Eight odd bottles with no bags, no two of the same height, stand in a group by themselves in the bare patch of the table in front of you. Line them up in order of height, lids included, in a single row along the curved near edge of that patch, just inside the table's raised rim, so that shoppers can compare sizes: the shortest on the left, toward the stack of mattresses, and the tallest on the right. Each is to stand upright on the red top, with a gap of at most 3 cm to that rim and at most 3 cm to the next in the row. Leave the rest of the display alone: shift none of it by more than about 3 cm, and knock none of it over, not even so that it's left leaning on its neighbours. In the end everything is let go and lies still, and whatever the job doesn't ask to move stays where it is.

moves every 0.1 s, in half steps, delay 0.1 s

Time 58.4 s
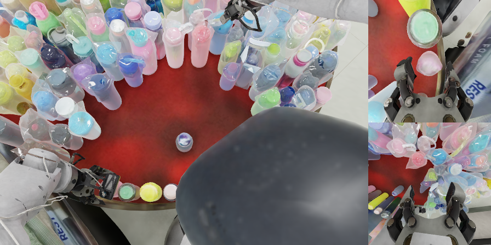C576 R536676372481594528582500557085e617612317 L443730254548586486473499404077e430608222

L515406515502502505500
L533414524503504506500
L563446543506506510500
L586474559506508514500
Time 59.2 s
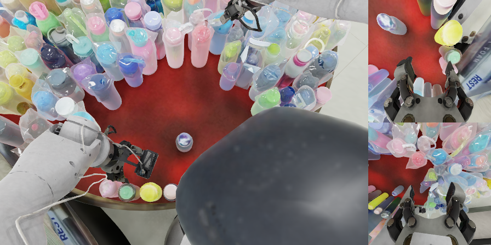C576 R536676372481594528582500557085e617612317 L469714273531594489466500406077e447592231

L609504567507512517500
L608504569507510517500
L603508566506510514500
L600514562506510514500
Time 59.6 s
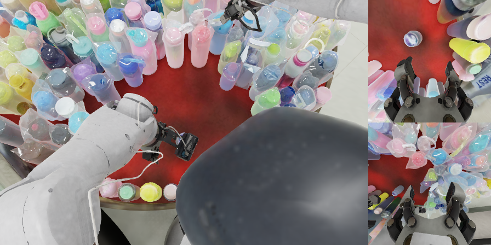C576 R536676372481594528582500557085e617612317 L491715287519598491460499408077e462593242

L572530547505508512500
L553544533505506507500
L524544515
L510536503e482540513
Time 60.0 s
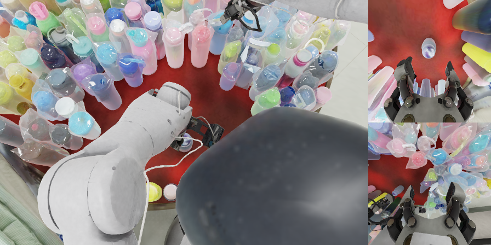C576 R536676372481594528582500557085e617612317 L502722294512599494456500410077e472599249

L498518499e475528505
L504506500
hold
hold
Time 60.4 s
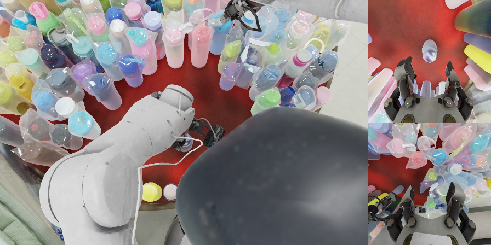C576 R536676372481594528582500557085e617612317 L502724294512599494457500410077e470604250

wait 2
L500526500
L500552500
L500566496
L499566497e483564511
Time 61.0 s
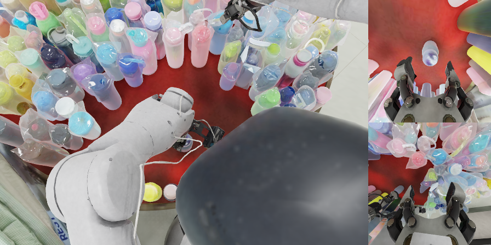C576 R536676372481594528582500557085e617612317 L502732295512599494456500410077e470609252

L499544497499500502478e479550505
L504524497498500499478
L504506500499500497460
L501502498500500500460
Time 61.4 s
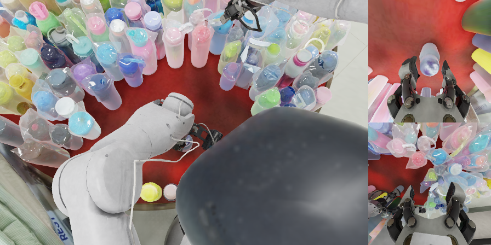C576 R536676372481594528582500557085e617612317 L502738294512599494456499410049e468615253

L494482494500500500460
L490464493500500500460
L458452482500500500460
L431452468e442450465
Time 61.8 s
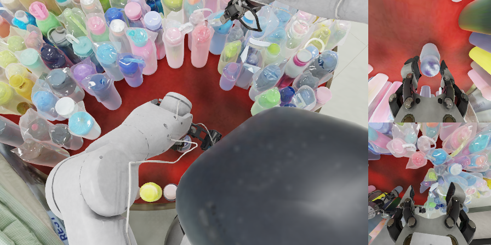C576 R536676372481594528582500557085e617612317 L499733292512599494456499410048e465611251

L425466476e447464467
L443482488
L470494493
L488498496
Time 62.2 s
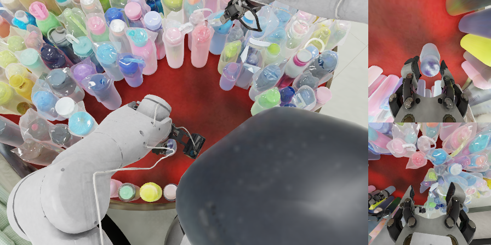C576 R536676372481594528582500557085e617612317 L486729289511599494456499410048e457606246

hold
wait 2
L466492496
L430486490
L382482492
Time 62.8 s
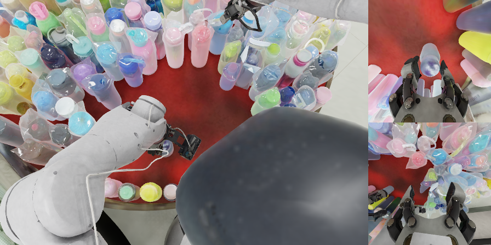C576 R536676372481594528582500557085e617612317 L480727288512599493455499411048e454604243

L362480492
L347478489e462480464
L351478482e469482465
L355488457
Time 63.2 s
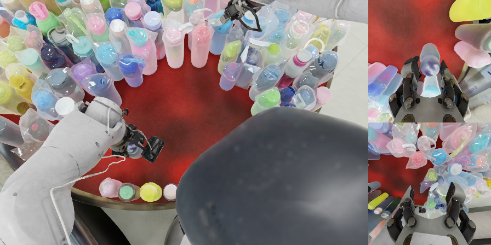C576 R536676372481594528582500557085e617612317 L453723285512599493455500411048e445601236

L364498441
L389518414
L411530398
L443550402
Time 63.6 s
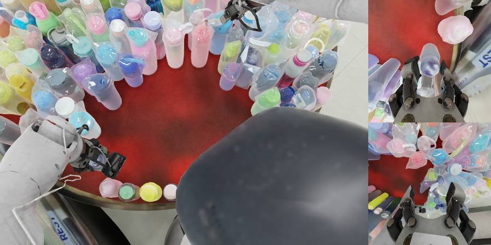C576 R536676372481594528582500557085e617612317 L430726270512599494455500411048e437601228

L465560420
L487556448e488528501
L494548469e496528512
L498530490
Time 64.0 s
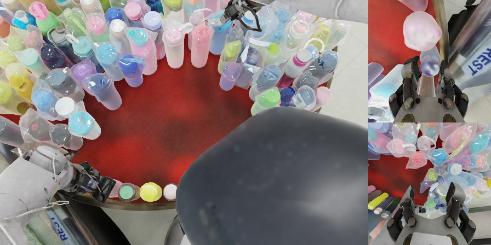C576 R536676372481594528582500557085e617612317 L426736259512599494456500410048e432604224

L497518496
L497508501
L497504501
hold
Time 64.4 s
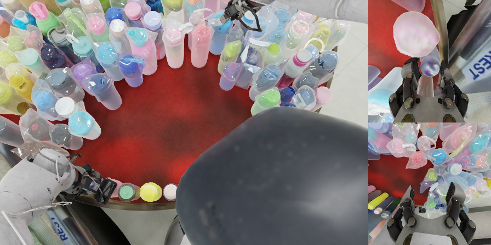C576 R536676372481594528582500557085e617612317 L426738258512599493456499410048e432606225

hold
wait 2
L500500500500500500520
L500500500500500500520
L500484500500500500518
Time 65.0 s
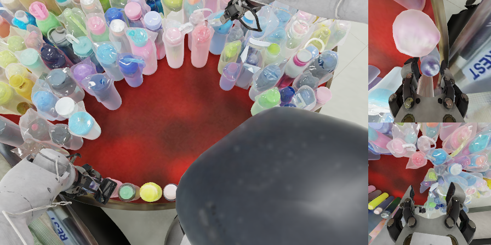C576 R536676372481594528582500557085e617612317 L425738258512599493456499410063e433605225

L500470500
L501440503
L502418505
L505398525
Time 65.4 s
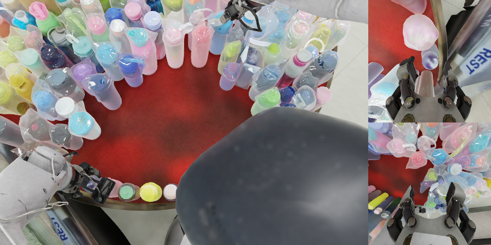C576 R536676372481594528582500557085e617612317 L426728259512599493456499410067e435599223

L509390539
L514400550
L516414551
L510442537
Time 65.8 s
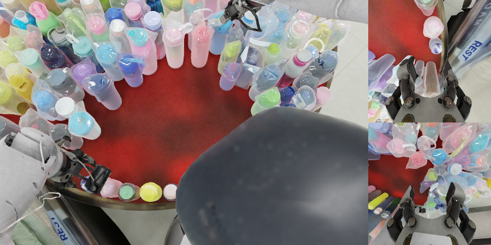C576 R536676372481594528582500557085e617612317 L428709267512599493456499410067e440588221

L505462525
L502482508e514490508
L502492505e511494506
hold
